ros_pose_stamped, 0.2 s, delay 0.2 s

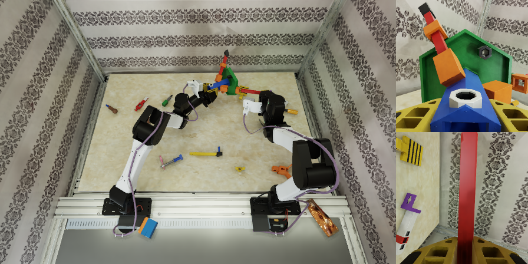R 447 -289 189, 96 -3 -27, 27 7 96, 12. L 522 -66 147, 54 -82 19, -83 -49 26, 38. Camera -173 -11 966, 49 2 -87, 0 -100 -2
right_pose: {position: {x: 0.4473, y: -0.2886, z: 0.1892}, orientation: {x: 0.551, y: 0.575, z: 0.403, w: 0.451}}
right_gripper: {position: 0.0117}
left_pose: {position: {x: 0.5219, y: -0.0656, z: 0.1474}, orientation: {x: 0.595, y: -0.223, z: 0.626, w: 0.453}}
left_gripper: {position: 0.0381}

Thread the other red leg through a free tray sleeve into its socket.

right_pose: {position: {x: 0.4474, y: -0.2867, z: 0.1888}, orientation: {x: 0.552, y: 0.574, z: 0.405, w: 0.450}}
right_gripper: {position: 0.0000}
left_gripper: {position: 0.0000}
